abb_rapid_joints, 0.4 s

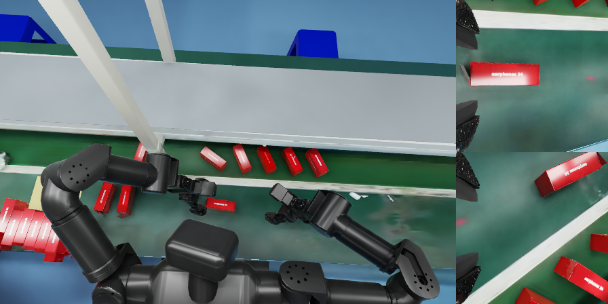R joints -55 -92 64 -146 -75 55 4, 285 -230 110, 22 36 -91, 85 -53 0, 64. L joints 44 155 32 -132 88 15 -8, 293 34 126, -3 -42 -91, -100 8 0, 64. Camera 71 -46 1277, 35 1 -94, 5 -100 1
T_ROB_R: MoveAbsJ [-55.1,-92.3,64.3,-146.2,-75.3,55.2,4.3], vmax, fine, tool0;
T_ROB_R: g_MoveTo 64.0;
T_ROB_L: MoveAbsJ [44.3,154.5,31.9,-132.3,88.2,15.0,-8.0], vmax, fine, tool0;
T_ROB_L: g_MoveTo 63.9;

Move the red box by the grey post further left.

T_ROB_R: g_MoveTo 64.5;
T_ROB_L: MoveAbsJ [52.1,161.2,35.0,-127.6,90.8,14.2,-2.8], vmax, fine, tool0;
T_ROB_L: g_MoveTo 64.3;
